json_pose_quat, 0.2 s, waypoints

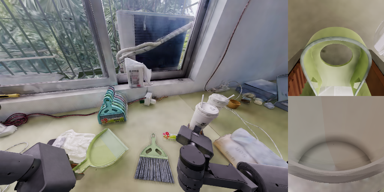R 622 -297 33, 75 -58 -32, -61 -80 1, 61. L 436 239 64, 16 -15 -98, 64 77 -1, 37. Base. Camera 358 2 458, 81 -1 -59, -1 -100 1
{"right": {"position": [0.622, -0.297, 0.033], "rotation": [0.190, 0.769, -0.258, 0.553], "gripper": 0.061}, "left": {"position": [0.436, 0.239, 0.064], "rotation": [0.101, 0.336, 0.935, -0.041], "gripper": 0.037}, "base": [0.000, 0.000, 0.000]}

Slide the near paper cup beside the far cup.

{"right": {"position": [0.651, -0.304, 0.033], "gripper": 0.059}, "left": {"rotation": [0.101, 0.336, 0.936, -0.041], "gripper": 0.000}}
